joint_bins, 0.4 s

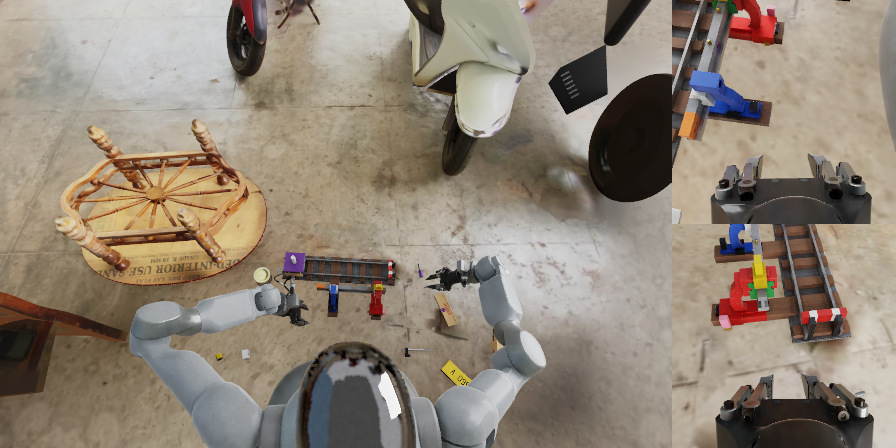R joints -21 46 -17 41 5 14 -69, 502 -348 151, 10 56 -82, 99 -17 0, 31. L joints -8 -39 86 -94 -38 21 24, 365 144 155, 3 -39 -92, -100 -9 1, 50. Camera 46 17 1541, 47 1 -88, 0 -100 -1

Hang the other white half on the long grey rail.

128 128 128 128 128 128 128 83 128 147 135 121 135 123 127 133
